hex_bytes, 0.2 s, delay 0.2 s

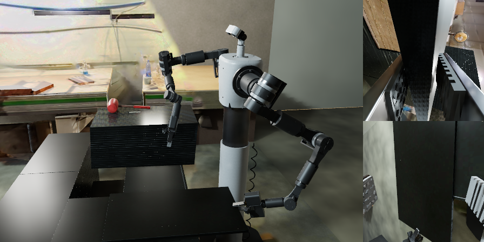R -71 753 1696, -19 72 -67, -6 67 74, 79. L 292 1022 1455, -93 29 24, -30 -95 -3, 22. Camera 1031, 0 34 94, 100 0 0

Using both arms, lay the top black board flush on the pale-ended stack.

8008008008008008000007FD8857E6800800800FFF
